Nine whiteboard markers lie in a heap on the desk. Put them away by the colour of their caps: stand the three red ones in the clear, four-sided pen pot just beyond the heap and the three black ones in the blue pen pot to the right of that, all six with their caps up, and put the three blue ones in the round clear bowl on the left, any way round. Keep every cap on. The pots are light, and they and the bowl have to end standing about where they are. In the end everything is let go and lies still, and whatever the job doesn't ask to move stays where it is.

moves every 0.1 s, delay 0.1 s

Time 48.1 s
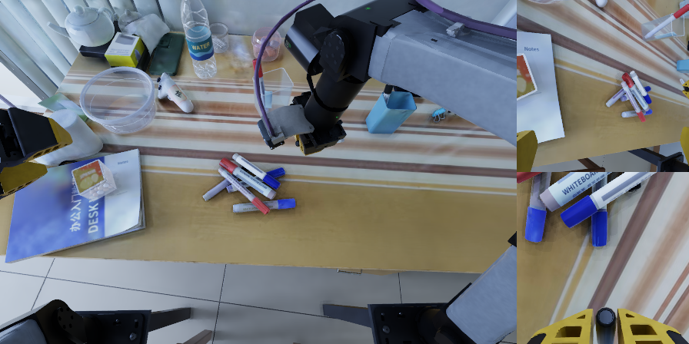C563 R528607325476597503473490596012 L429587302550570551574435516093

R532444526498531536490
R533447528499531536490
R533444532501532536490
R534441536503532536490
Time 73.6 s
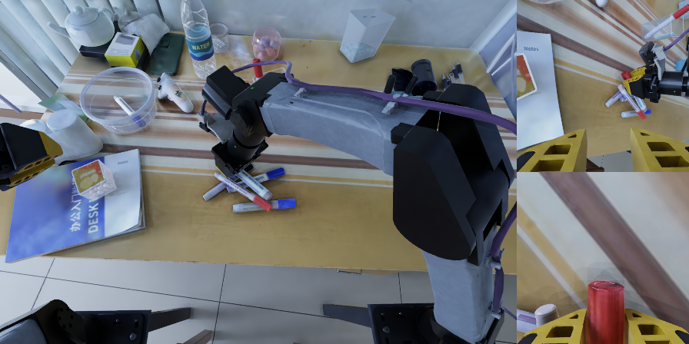C563 R487636322469595502566520572019 L429587302551570551574434517025

R501499500500500500482
R506491499498500498490
R511483498497500497490
R507463509501500502490
R501443520505499508490
R495417541518499523490
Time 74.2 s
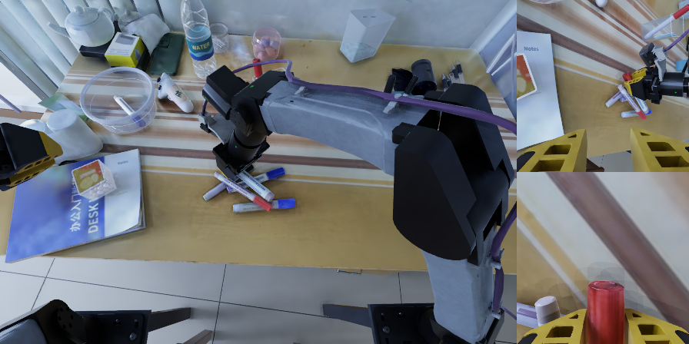C563 R488634322471596501567520572019 L429587302551570551574434517025

R494396556528499536490
R500390559533499542490
R502393558535498544490
R504405553534497542490
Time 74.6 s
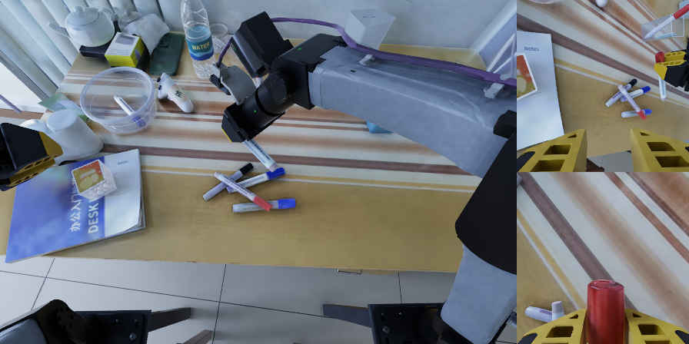C563 R491609337443579524563523574019 L429587302550570551574434517025

R506412549533496540490
R510413547533496539490
R513407546534497539490
R515404543534497539490
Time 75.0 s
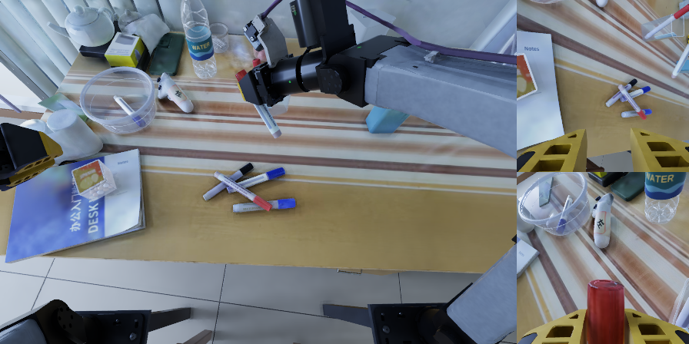C563 R497596352423550540558526577019 L429587302550570551574434517025

R517403539535498538490
R519409536533498536490
R521421534531498534490
R520443533526499528490
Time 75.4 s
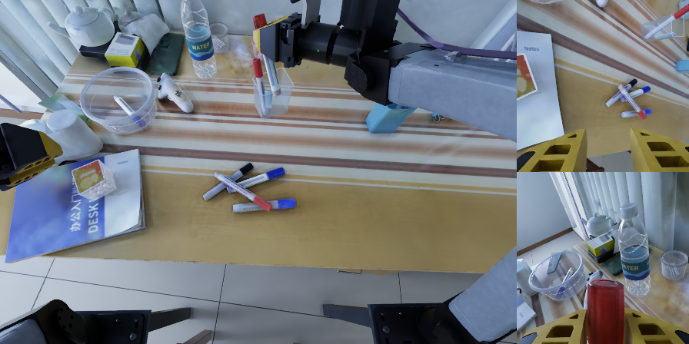C563 R503578364415516550553524581019 L429587302550570551574434517025

R519463533521499523490
R510479525514499515490
R503484519511499509490
R501478509510499506490
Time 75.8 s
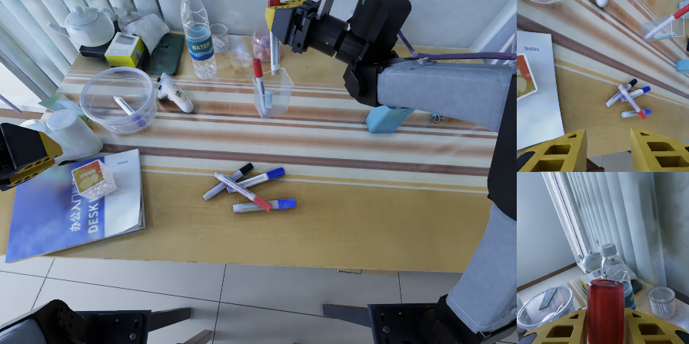C563 R507578375415496553550527582019 L429587302550570551574434517025

R501474506510499504490
R502474504510499504490
R502475504510499503490
R501477504509499503490
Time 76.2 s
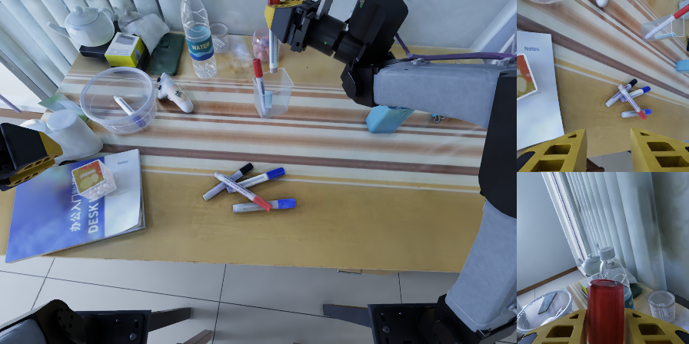C563 R507577375415493553550526583019 L429587302550570551574434517025

R501478503508499503490
R502482503507499502490
R502490502504499501490
R502497502
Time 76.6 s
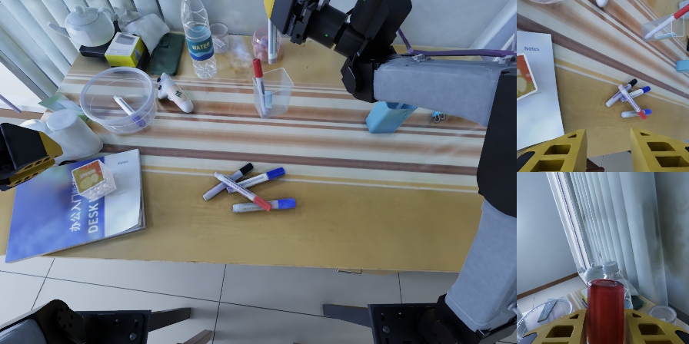C563 R506571376415487551548521585019 L429587302550570551574434517025

R502502502
R501503501
R501502501
R500501500
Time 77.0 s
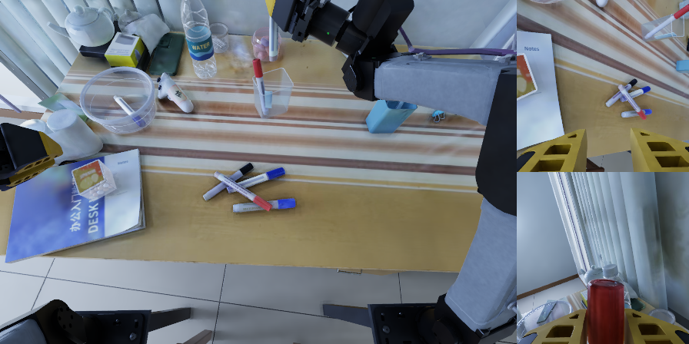C563 R507572376415487551547521585019 L429587302550570551574434517025

hold
R505506500501500500490
R510511500502500500490
R511520500
R509531499
R505537496
R502538495
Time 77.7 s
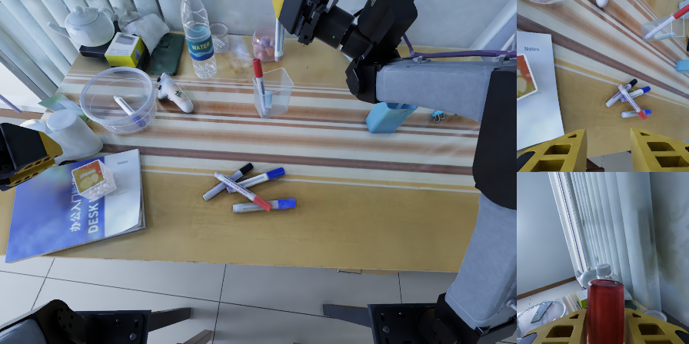C563 R510576377415485551548519586019 L429587302550570551574434517025

R503533495
R505528495501500500490
R507533495
R507539495
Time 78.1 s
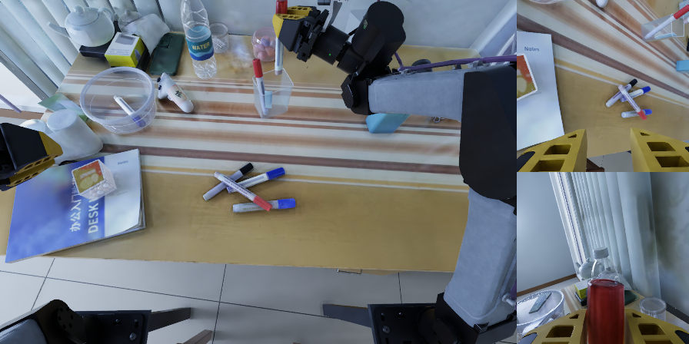C563 R511583377415485550548518586019 L429587302550570551574434517025

R507546495
R506547495497500499490
R502540494496500499490
R498532493495499499490
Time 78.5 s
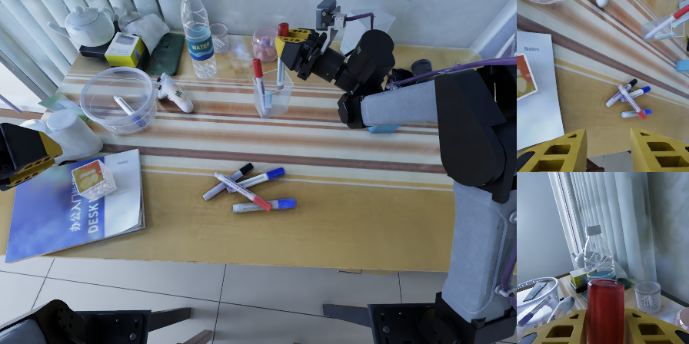C563 R513597377415487551548520585019 L429587302550570551574434517025

R498520493497499499490
R498514493
R498512493
R498512493
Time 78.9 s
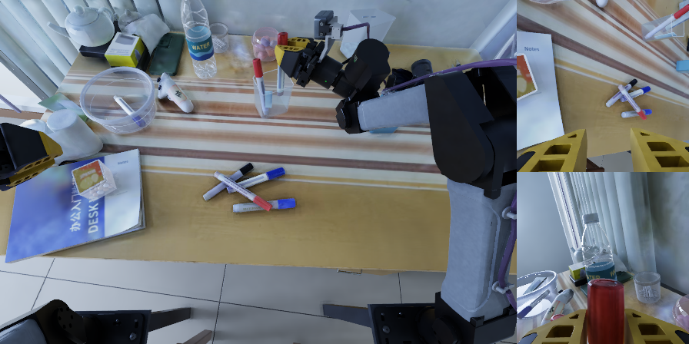C563 R513599377415487551548520586019 L429587302550570551574434517025

R498512493497499500490
R499511495497500500490
R499507497
R499503499
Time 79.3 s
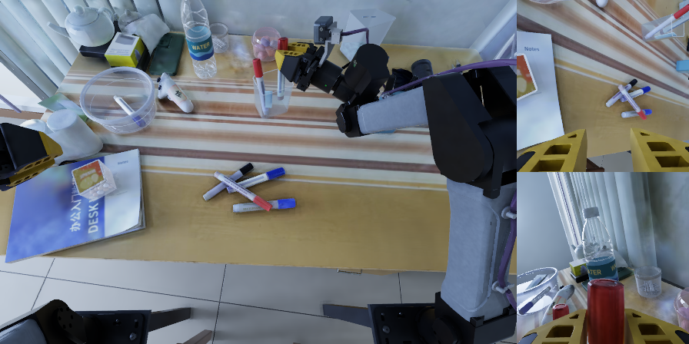C563 R513602376415488551548521585019 L429587302550570551574434517025

hold
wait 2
R499500500500500500514
R499500500500500500510
R499500500500500500508
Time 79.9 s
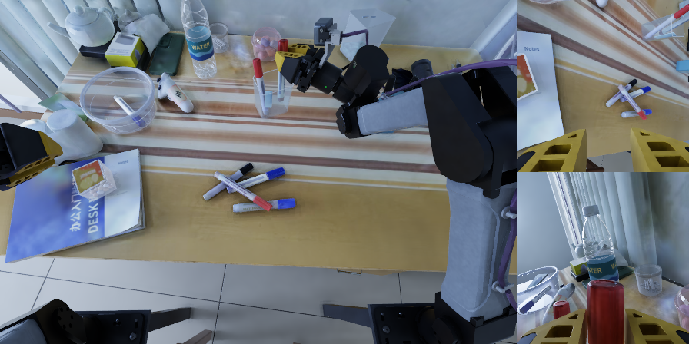C563 R513602376415488551548522585030 L429587302550570551574434517025

hold
hold
hold
R508495496499500499500
R516489492499500498500
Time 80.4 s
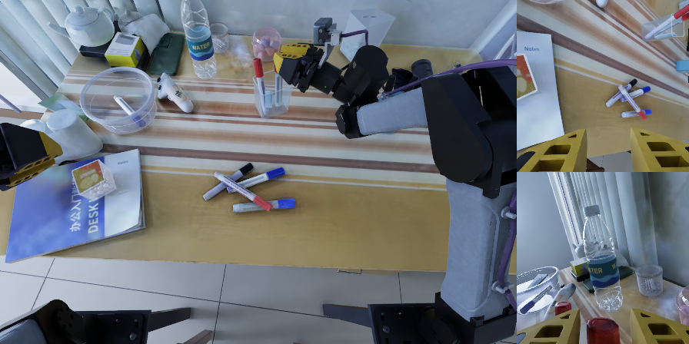C563 R513602376415488551548522585029 L429587302550570551574434517025

R518490474496500493500
R517483459495499488500
R514483443493498479505
R510492436491496472505
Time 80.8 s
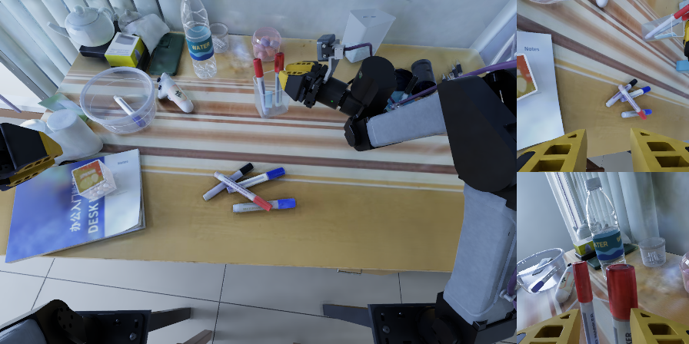C563 R517605364414502551550526583031 L429587302550570551574434517025

R509506435488497469500
R508519436485497467500
R509528435482499466500
R512530434482501464500
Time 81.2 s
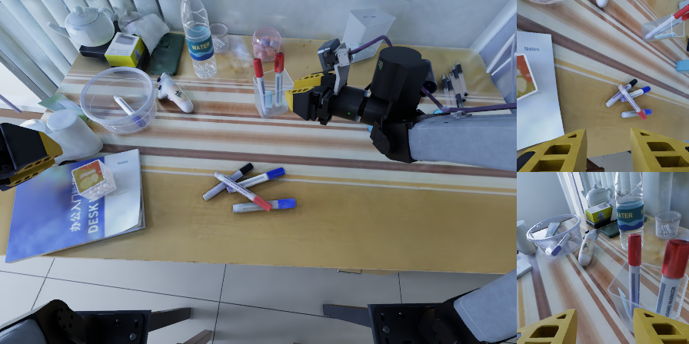C563 R518603345417530546553519583034 L429587302550570551574434517025

R516529431482502462500
R518528430483502461500
R520528428483503460500
R521528427483504459500
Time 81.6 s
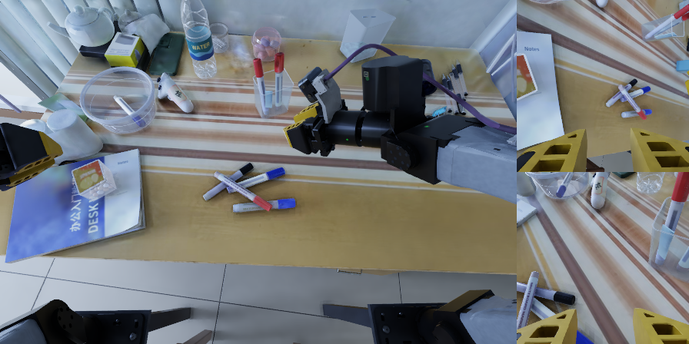C563 R518609325432561540558512581034 L429587302550570551574434517025

R515524431485504461500
R509516437489504464500
R497507451494503476500
R487501462498503487500
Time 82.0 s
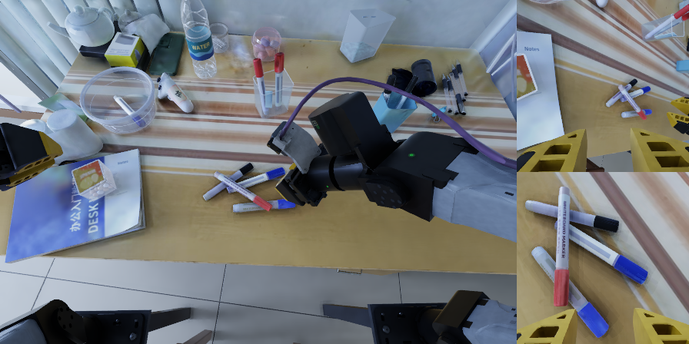C563 R514617302455585528556502583034 L429587302550570551574434517025

R490504477499502494500
R494508488499501498500
R501506497
R504502500
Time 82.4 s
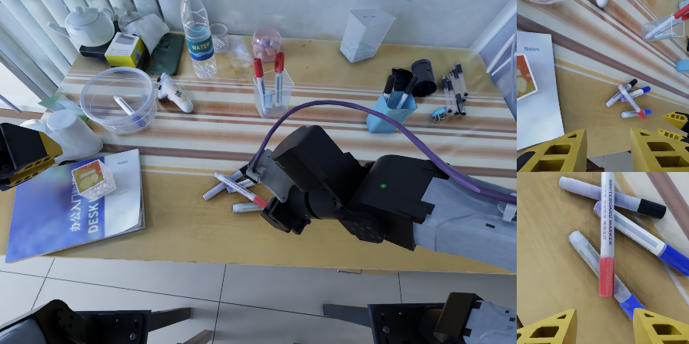C563 R510620295458587526554501584034 L429587302550570551574434517025

R505498502
R504497502
R505497502
R505497502
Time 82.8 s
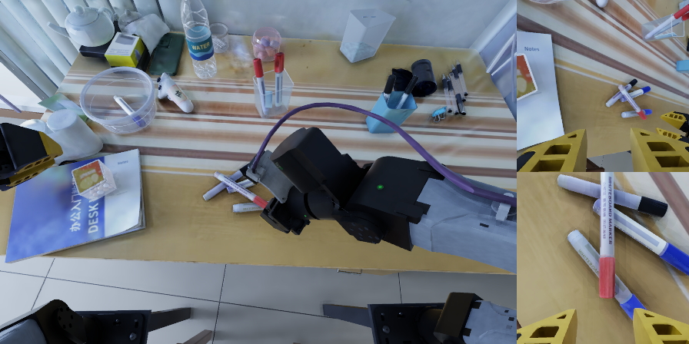C563 R510621295458587526554501584034 L429587302550570551574434517025

R505498501
R504498500
R503497500
R502496500
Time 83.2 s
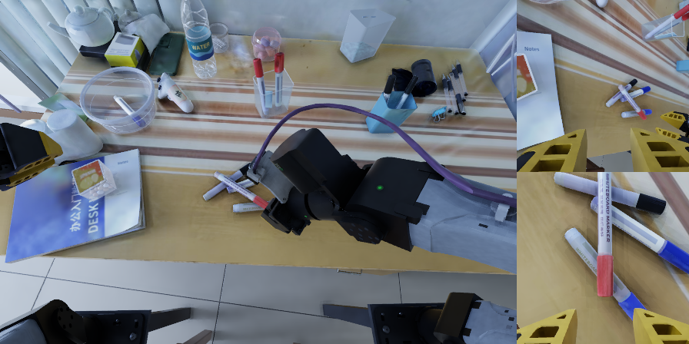C563 R511621295459587527555500583034 L429587302550570551574434517025

R501496500
R501496499
R501498499
hold
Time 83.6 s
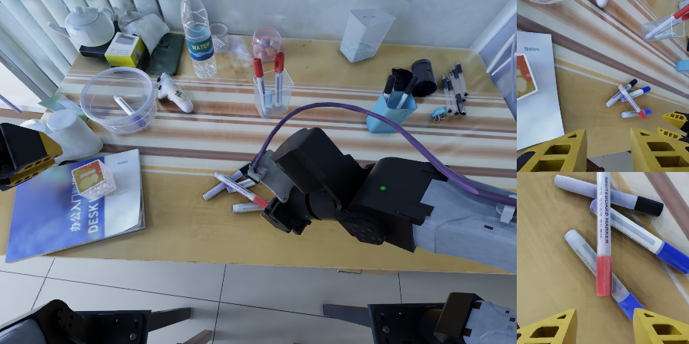C563 R511620296458587528555500583034 L429587302550570551574434517025

hold
hold
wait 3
R494503503501500501500
R487505507503500503500
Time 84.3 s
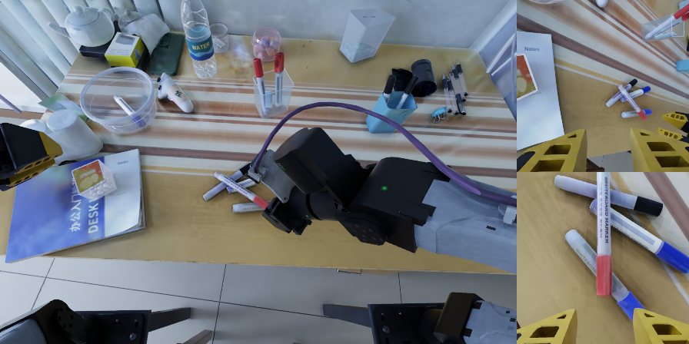C563 R511620296458587528556500583034 L429587302550570551574434517025

R481515512504501503500
R475526517504501503500
R477534516502500501500
R480533513
R486524509501500501500
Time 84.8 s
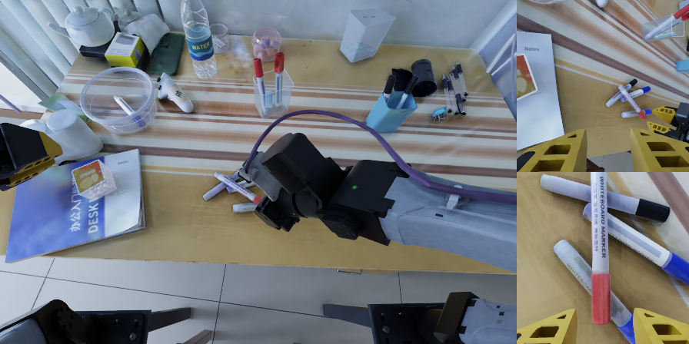C563 R507628299460587528557499582034 L429587302550570551574434517025

R490519506500500500500
R492512505
R492508504
R492505505
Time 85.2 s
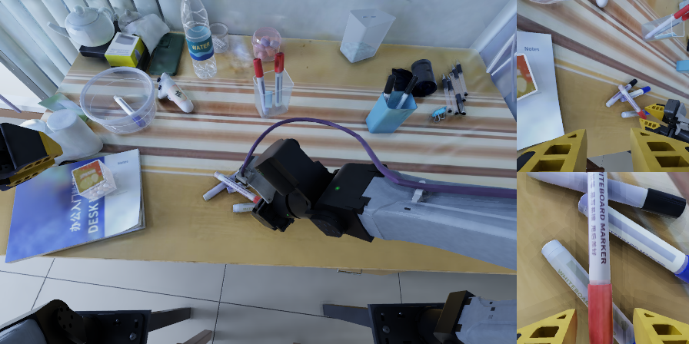C563 R507633299462588527557499582034 L429587302550570551574434517025

R492504505
R492504505
R492504505
R493503504
R494500503
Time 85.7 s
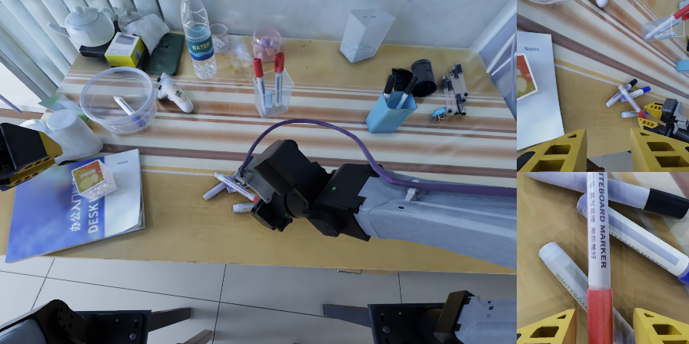C563 R506634300461588527557499582034 L429587302550570551574434517025

R495498502
R496498501
R497499501
R498499500
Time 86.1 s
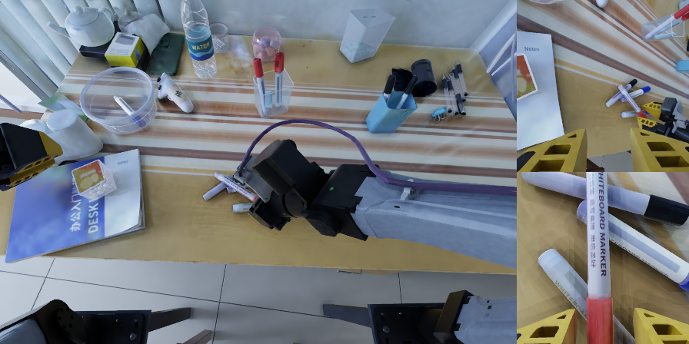C563 R505634300460587528557499582034 L429587302550570551574435517025

R498498500
R499498500
R499498501
R499498501
R499498501
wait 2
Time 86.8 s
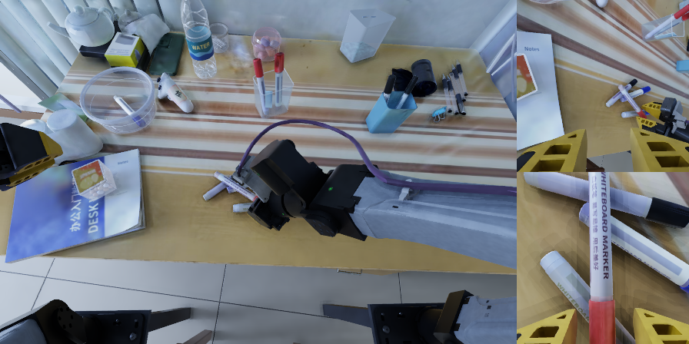C563 R504634300460587528556499583034 L429587302550570551574435517025

hold
hold
R501500500500500500467
R501500500500500500467
R501500500500500500486
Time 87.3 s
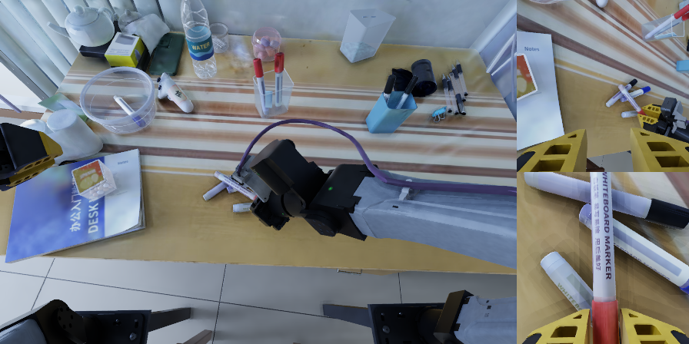C563 R504634300460587528556499583015 L429587302550570551574435517025

R501500500500500500486
R501500500500500500486
R508494498499500496490
R516489497497499493490
R521472504502495487490
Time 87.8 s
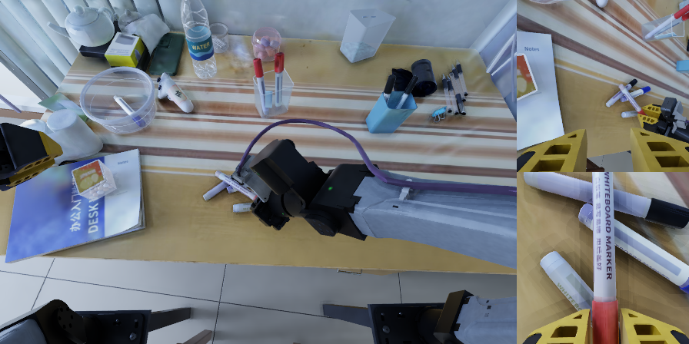C563 R505633300462588527557499582015 L429587302550570551574435517025

R525457511507491483490
R523443523519482475490
R523439529528474466490
R525445532529471459490
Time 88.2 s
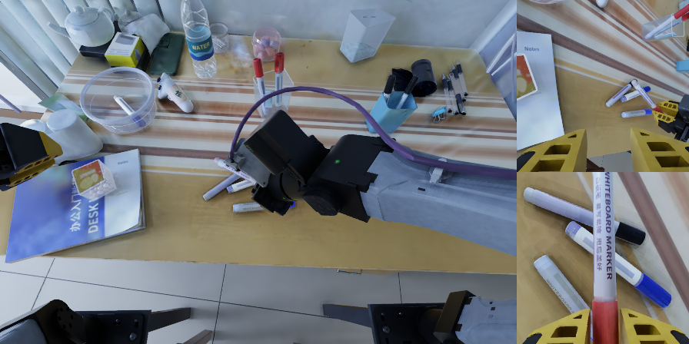C563 R506617308471588538545477586015 L429587302550570551574435517025

R527452533527472455490
R529459535523475452490
R531466538519477448490
R531471537515479445490
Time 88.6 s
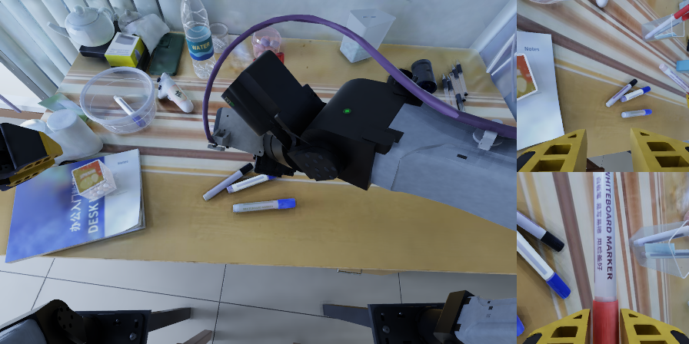C563 R508599321488579560509441580015 L429587302550570551574435517025

R531469537513480444490
R530468537510481443490
R531467538508483442490
R530468538504485440490
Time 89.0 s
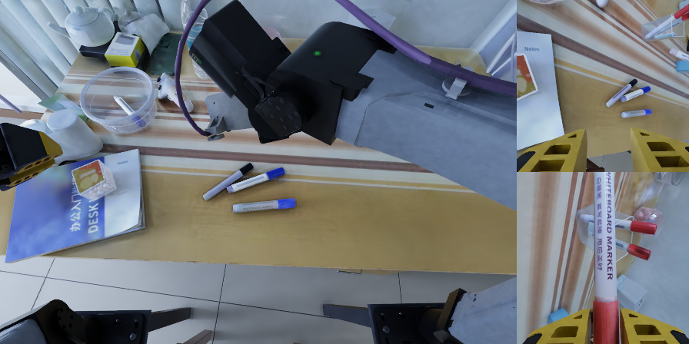C563 R510586335509568573466434567015 L429587302550570551574435517025

R529470538501487439490
R528472537498489439490
R528474536496491440490
R525480533495494447490
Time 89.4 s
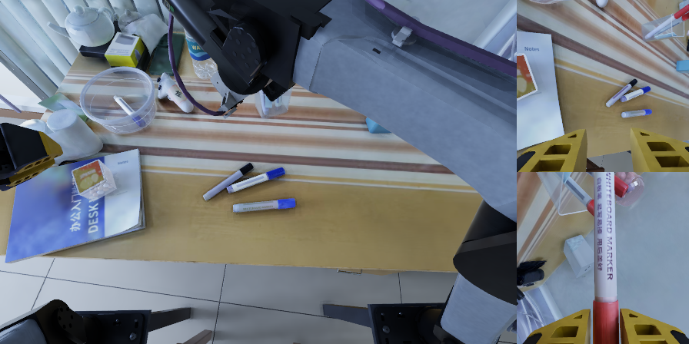C563 R512576347527555579434450557015 L429587302550570551574435517025

R521484531495497455490
R513495522496499469490
R505504514497500481490
R505509505496501486490
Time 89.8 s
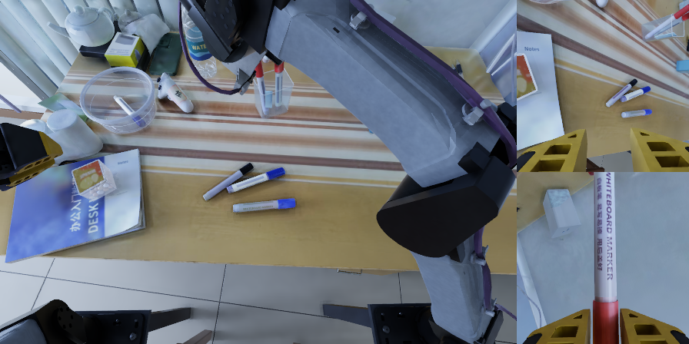C563 R513570358539542582420472553015 L429587302550570551574435517025

R507508502496501489490
R509508499496501490490
R509508498496501490490
R509508498496501491490
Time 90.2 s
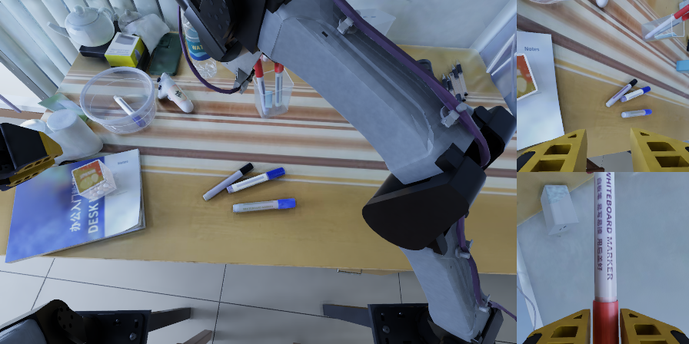C563 R512571359540541582419474552015 L429587302550570551574435517025

R509506498496502492490
R508506498497502493490
R507505499497501494490
R504505500498501497490
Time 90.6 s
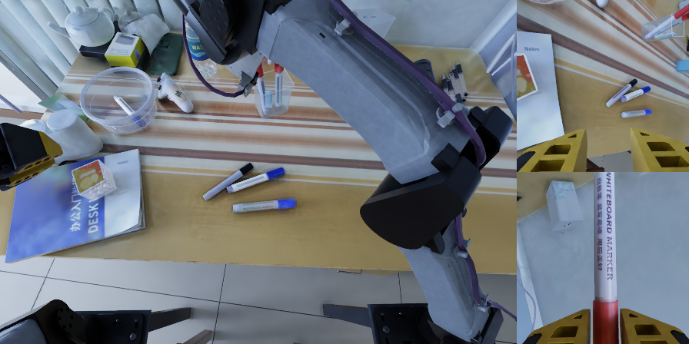C563 R513571358542541581418479553015 L429587302550570551574435517025

R503505501
R502504501
R500502501
hold
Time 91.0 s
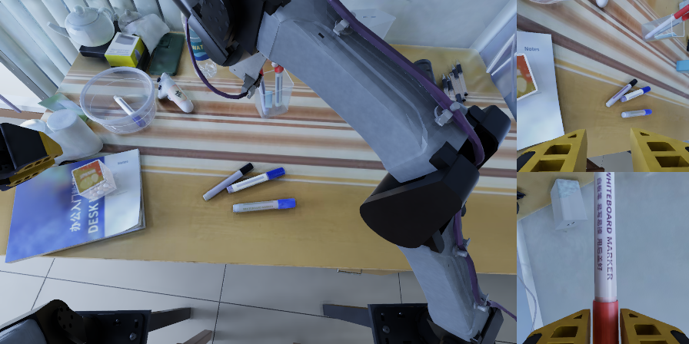C563 R514572359544541580418482554015 L429587302550570551574435517025

hold
R499498500
R499496500
R499496500
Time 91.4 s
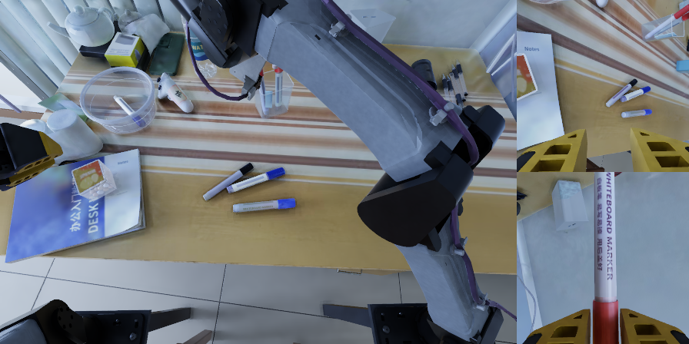C563 R514573359544541580418483554015 L429587302550570551574435517025

R499497500
hold
hold
hold
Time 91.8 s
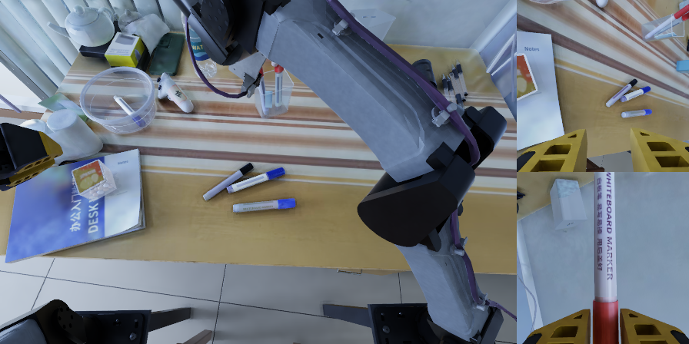C563 R514572359544541580418481554015 L429587302550570551574435517025

R498504503502500502490
R496507507503499504490
R496516508503499504490
R498512507505499506490
R500501505507499508490
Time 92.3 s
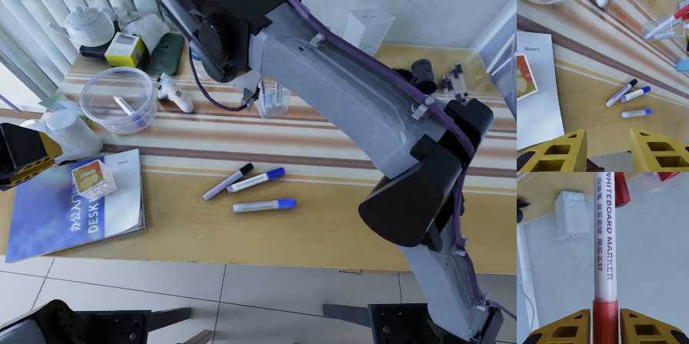C563 R513585360546542578417488555015 L429587302550570551574435517025

R499494504507499508490
R498493505507499508490
R497496505507499508490
R498503506506499507490
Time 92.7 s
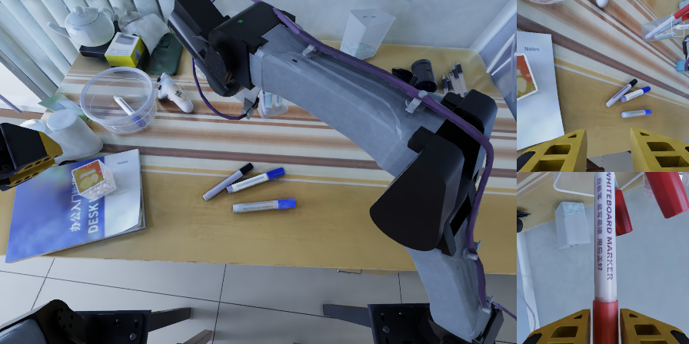C563 R513590361545542579418485555015 L429587302550570551574435517025

R498507508507499508490
R497513509507499508490
R497517509506499507490
R496517508505498506490
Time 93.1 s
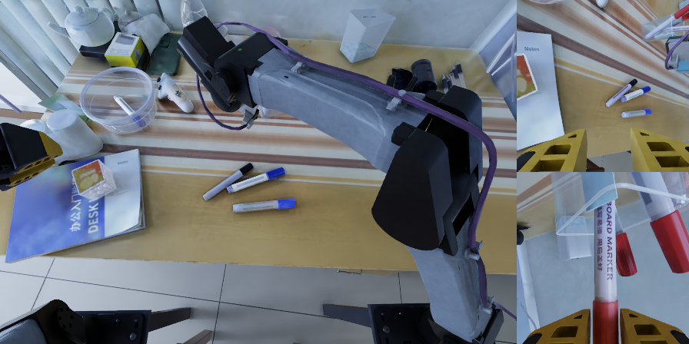C563 R514601362546541579418484555015 L429587302550570551574435517025

R495519506504498505490
R496518503502498503490
R496515501500498501490
R496510501
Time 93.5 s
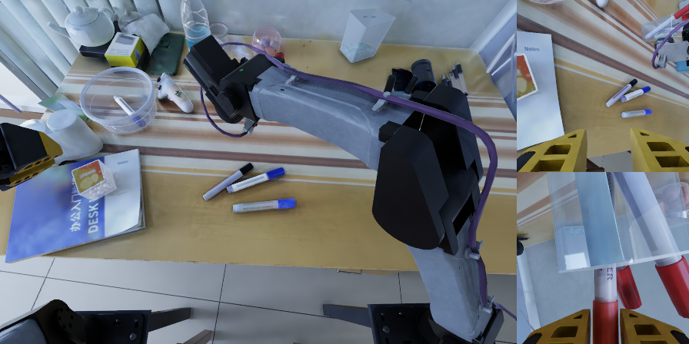C563 R513606363545540580418482555015 L429587302550570551574435517025

R497508501
R497508500
R497508500
R497508500
R497508500
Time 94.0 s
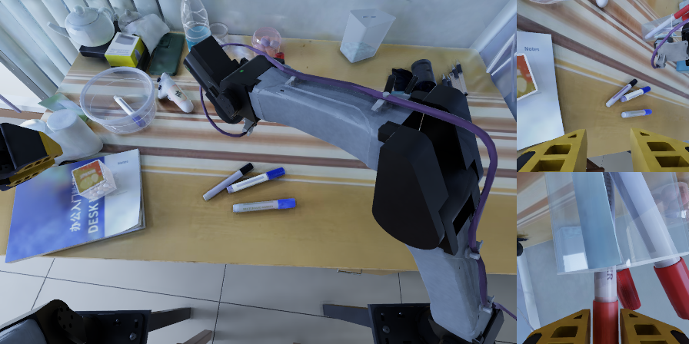C563 R513607363545540580418482555015 L429587302550570551574435517025

R497507500
R497505500
R498503501
R498502500
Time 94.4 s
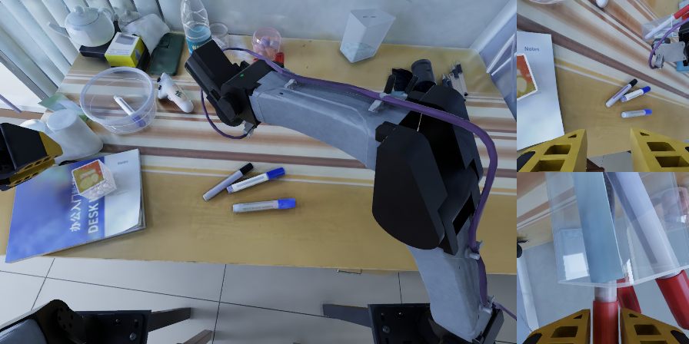C563 R513608363544541580418482554015 L429587302550570551574435517025

hold
hold
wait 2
R501500500500500500514
R501500500500500500510
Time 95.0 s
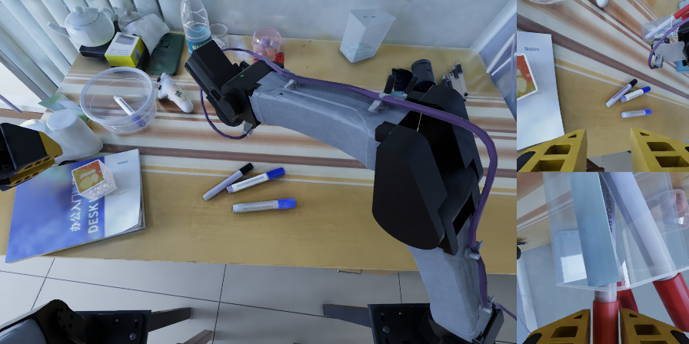C563 R513608363543541580418482554016 L429587302550570551574435517025

R500500500500500500508
hold
hold
hold
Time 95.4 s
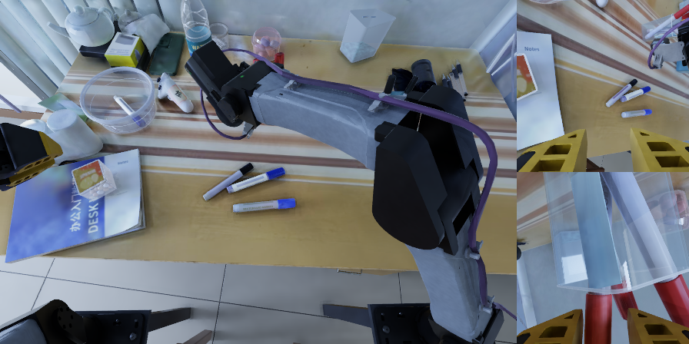C563 R513609363543541580418482554026 L429587302550570551574435517025

R499495486499501500500
R499490472497503501500
R509483455496508507500
R518474442497513513500
R531466446499523524500 L501501501500501501500
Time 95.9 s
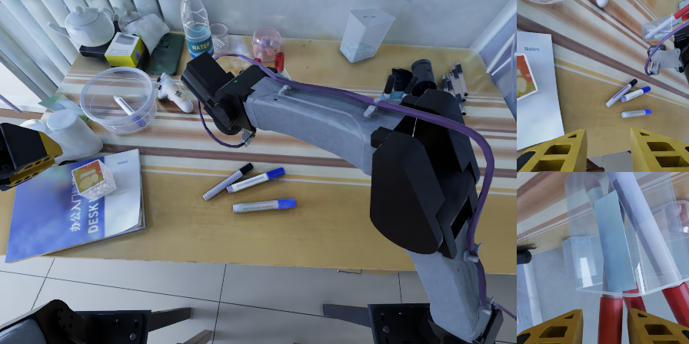C563 R513611355546546576421482558026 L429587302550570551574435517025

R544461452500532532500 L502502502500502502500
R542465458500536538500 L507506504500506507507
R537468461500537542500 L512510507501510512507
R532469462499537545500 L525515510501518519500
